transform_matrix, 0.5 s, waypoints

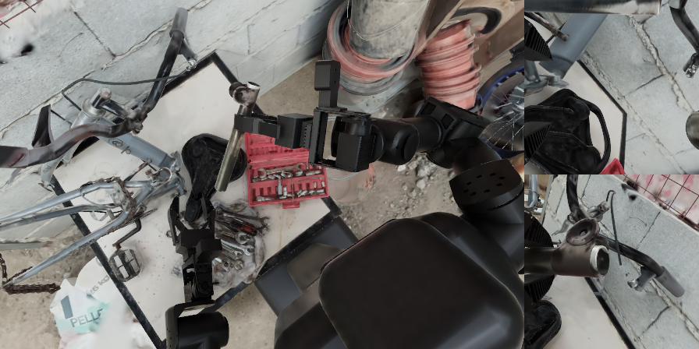R 413 -33 350, 76 48 -44, -3 -64 -76, 27. L 395 171 130, 85 -42 -30, -52 -70 -49, 66. Camera 219 67 965, 13 -10 -99, -60 -80 0
right matrix: 0.653 -0.034 0.757 0.413 -0.593 -0.645 0.482 -0.033 0.471 -0.764 -0.441 0.350; gripper: 0.027
left matrix: 0.001 -0.519 0.855 0.395 -0.575 -0.700 -0.424 0.171 0.818 -0.491 -0.299 0.130; gripper: 0.066

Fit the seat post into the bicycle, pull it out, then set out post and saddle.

right matrix: 0.744 -0.388 0.544 0.425 -0.653 -0.593 0.471 -0.055 0.140 -0.706 -0.694 0.310; gripper: 0.000
left matrix: 0.128 -0.694 0.708 0.407 -0.584 -0.630 -0.512 0.145 0.802 -0.348 -0.486 0.113
